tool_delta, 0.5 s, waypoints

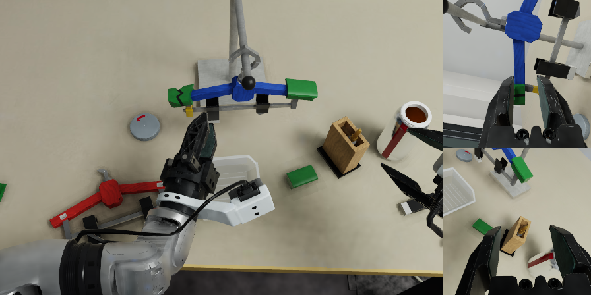R 216 476 243, -59 36 72, 60 -40 70, 48. L -21 515 302, 26 -2 97, 28 96 -5, 24. Camera 670, 0 89 46, 100 0 0

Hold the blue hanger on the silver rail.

R517503494504500496499 L504496523505505504499
